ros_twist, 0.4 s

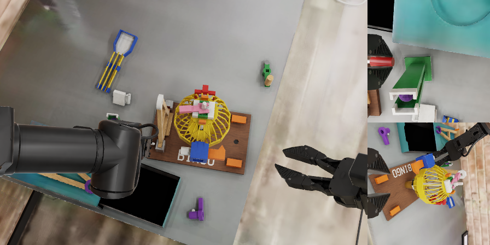R 354 -184 181, 44 69 -57, 84 -54 0, 34. L 448 165 37, 26 -4 -97, 95 -17 26, 16. Camera 154 42 1013, 33 0 -94, -1 -100 0

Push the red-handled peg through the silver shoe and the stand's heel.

right_twist: {linear: {x: 0.000, y: 0.000, z: 0.000}, angular: {x: 0.00, y: 0.00, z: 0.00}}
right_gripper: {position: 0.034}
left_twist: {linear: {x: -0.002, y: -0.007, z: -0.001}, angular: {x: -0.02, y: 0.01, z: 0.00}}
left_gripper: {position: 0.000}
